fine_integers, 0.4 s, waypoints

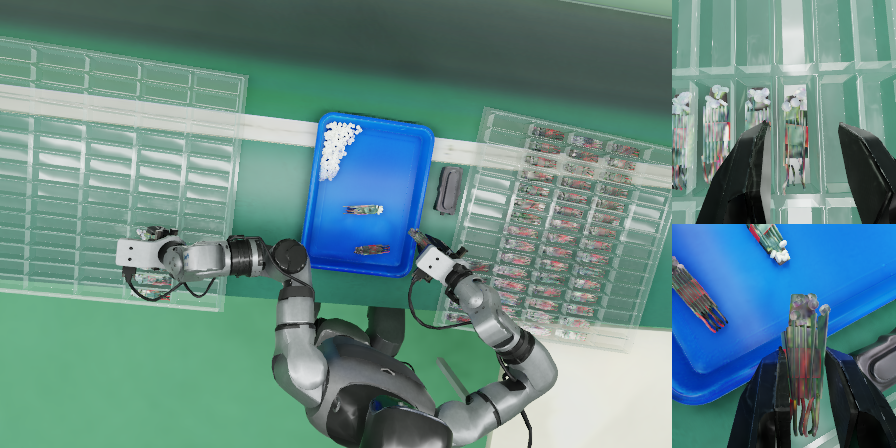R 268 -39 92, 27 49 -83, 96 -22 18, 21. L 62 477 65, -15 59 -79, 97 23 -2, 37. Camera 341 302 991, -12 -17 -98, 39 -91 11
26843,-3893,9220,-21607,-18139,-8022,2071,6239,47685,6526,-15933,-20124,-5259,3736

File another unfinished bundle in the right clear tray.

28979,-12485,8665,-17886,-21113,-7508,0,6207,47622,6557,-15947,-20113,-5249,3798
